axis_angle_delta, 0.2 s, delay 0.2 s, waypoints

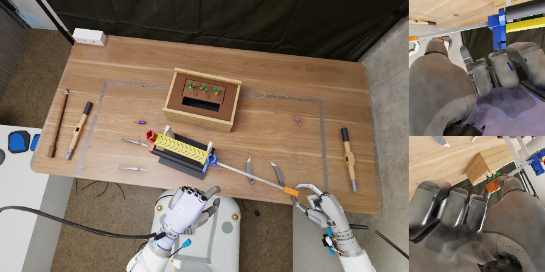R 365 -340 165, 30 81 -50, -94 34 -2, 17, tips -60 -147 228, -57 -173 229, -30 -142 132, -10 -145 128, 10 -152 121. L 337 -88 211, 41 -56 -71, 88 5 47, 19, tips -53 158 213, -52 186 215, -24 158 120, -4 160 116, 15 166 107. Camera 337 -46 882, 26 2 -96, 8 -100 0

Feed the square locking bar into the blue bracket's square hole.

right position: 0.2 0.5 0.0; gripper: 0.0; thumb: 0.0 0.0 0.0; index: 0.0 0.0 0.0; ring: 0.0 0.0 0.0; little: 0.0 0.0 0.0
left position: 0.0 0.0 0.0; rotation: 0.19 -0.91 -0.36 0.4; gripper: 2.1; thumb: 0.0 0.1 0.0; index: 0.0 -0.1 0.0; ring: 0.0 0.0 0.0
